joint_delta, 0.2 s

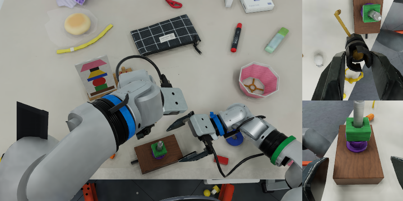R joints -52 -57 58 10 48 -8 69, 236 -58 57, -17 90 -41, 98 19 1, 82. L joints -150 33 -125 3 -90 53 -50, 255 25 181, 1 0 -100, -99 -13 -1, 29. Camera 76 32 671, 43 -7 -90, -15 -99 0

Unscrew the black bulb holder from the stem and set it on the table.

R420436495344532663441501 L568534461516579428487471
